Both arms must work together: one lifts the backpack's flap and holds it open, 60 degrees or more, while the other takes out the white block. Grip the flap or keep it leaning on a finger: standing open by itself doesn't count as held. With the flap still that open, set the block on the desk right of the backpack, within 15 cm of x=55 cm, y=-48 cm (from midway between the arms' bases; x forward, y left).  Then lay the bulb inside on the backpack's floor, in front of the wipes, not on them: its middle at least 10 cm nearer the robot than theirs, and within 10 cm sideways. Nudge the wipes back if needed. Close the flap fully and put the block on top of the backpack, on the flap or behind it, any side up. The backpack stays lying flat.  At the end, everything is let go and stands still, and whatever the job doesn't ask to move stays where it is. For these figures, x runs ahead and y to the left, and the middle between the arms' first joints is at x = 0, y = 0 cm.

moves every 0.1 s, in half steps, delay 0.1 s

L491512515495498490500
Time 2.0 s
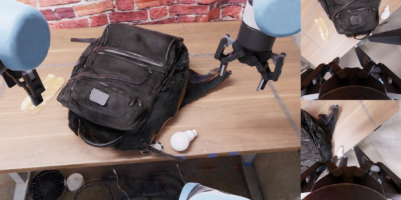C549 R557611363500600496583498444085 L432609350499600499580500441085

L484524531491494479500
L471542550484490465495
L466548560481488457495
L459558571477486448493
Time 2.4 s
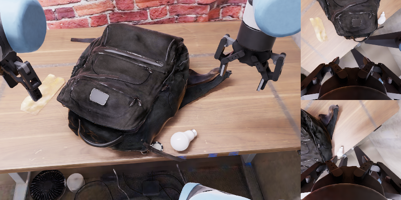C549 R557611363500600496583498444085 L429613356514599493582484444082

L457562575476486444500
L455564579474486442494
L453564579474486442500
L453564579474484444493
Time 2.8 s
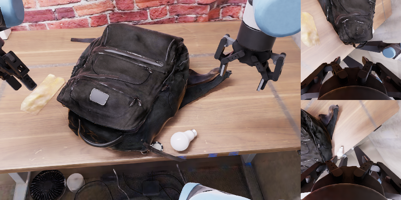C549 R557611363500600496583498444085 L421624371549585481574448457075

L453564579476484444500
L461562576474484442493
L467562572474486442500
L493558552474486442494
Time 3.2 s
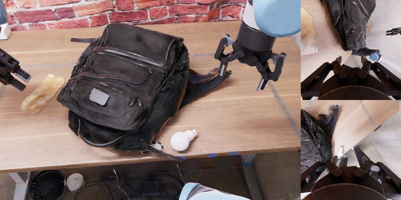C549 R557611363500600496583498444085 L413635386578558476553419474068

L514556537476486444500
L541546513477486448495
L554542502479486454500
L555530492484490465500
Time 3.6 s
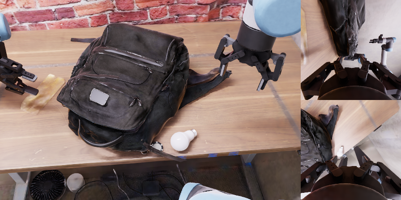C549 R557611363500600496583498444085 L417644392594524477523403490062

L547526491486492473500
L527514492493498485500
L512510495494498494500
L504504496
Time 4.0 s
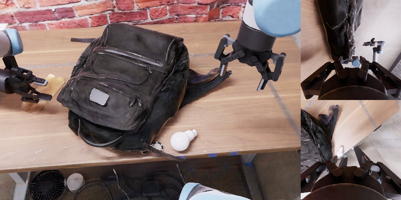C549 R557611363500600496583498444085 L424648391598509480508400497061

L502504498
L502504496
hold
hold
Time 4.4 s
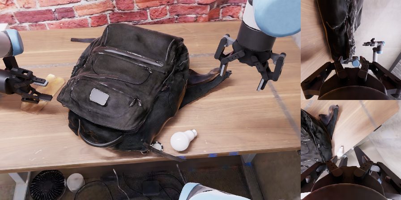C549 R557611363500600496583498444085 L424648391598508480508400498061

hold
hold
L516502497
L532502494
L545502491
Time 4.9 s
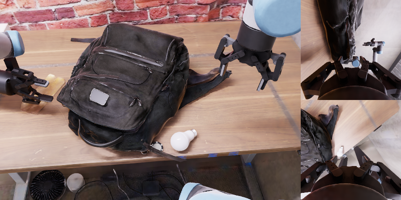C549 R557611363500600496583498444085 L426649390598508480508400499061

L545500491
L537500492
L530498494
L518486497494500504486
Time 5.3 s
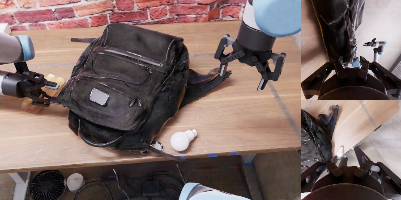C549 R557611363500600496583498444085 L433650389598508480508400499061

L512474499488500505486
L506460502477500508473
L504454504473502510485
L503442510465502516480
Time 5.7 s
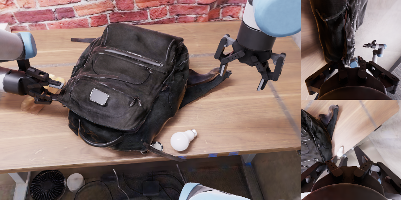C549 R557611363500600496583498444085 L435646388597509479511401509039

L505434514461500517493
L510422523450500523494
L512414531444500524500
L519410545434500526500
